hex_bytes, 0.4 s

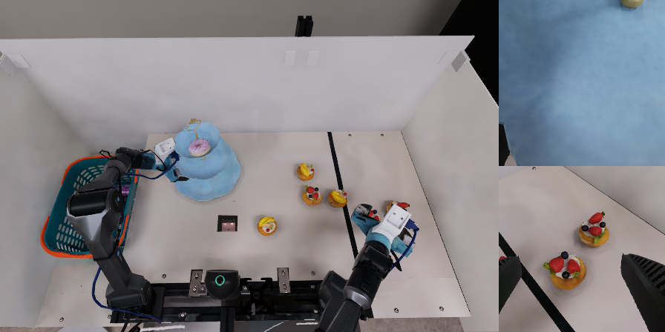R 403 772 283, 52 58 63, 77 0 -63, 93. L -235 885 544, 61 70 36, 50 1 -87, 76. Camera 935, 0 85 52, 100 -1 0

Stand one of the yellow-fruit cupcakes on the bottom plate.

8008008008008008000108078027FD8008008002EC
